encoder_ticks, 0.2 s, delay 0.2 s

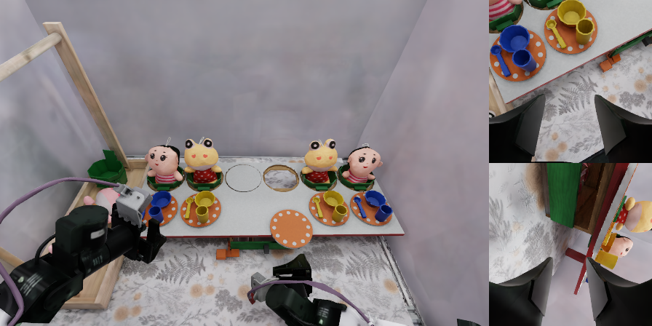R joints 63 56 16 -8 53 -53, 221 -209 96, 90 -1 -44, 44 8 89, 40. L joints -26 46 57 -41 1 -1, 233 187 258, 77 -39 -50, -45 -89 1, 64. Camera -68 -24 810, 70 -3 -71, -1 -100 3
2764,2688,2228,1959,2654,1443,40,1753,2576,2693,1586,2063,2041,64

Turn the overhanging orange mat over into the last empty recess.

2765,2688,2236,2059,2684,1407,40,1753,2576,2693,1586,2063,2041,64
